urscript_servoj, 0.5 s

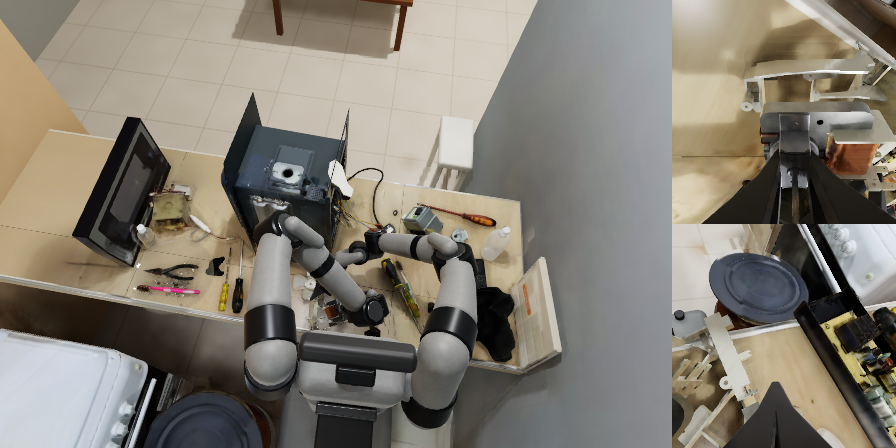R joints -65 9 -102 -68 14 -49 -44, 240 112 87, -64 51 -58, 38 86 34, 0. L joints -81 4 -114 -120 -23 57 -83, 217 15 80, 14 50 -86, -49 78 38, 15. Camera -123 33 1242, 46 3 -89, 9 -100 2
servoj([-1.1378, 0.1628, -1.7719, -1.1895, 0.2531, -0.8546, -0.7682]) # right
rq_move(255) # right
servoj([-1.4163, 0.0693, -1.9818, -2.0899, -0.3945, 0.9974, -1.4467]) # left
rq_move(212) # left

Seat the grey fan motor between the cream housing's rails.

servoj([-1.1394, 0.1623, -1.7702, -1.1855, 0.2382, -0.8579, -0.7606]) # right
servoj([-1.4210, 0.0670, -1.9836, -2.0884, -0.3824, 0.9980, -1.4442]) # left
rq_move(255) # left
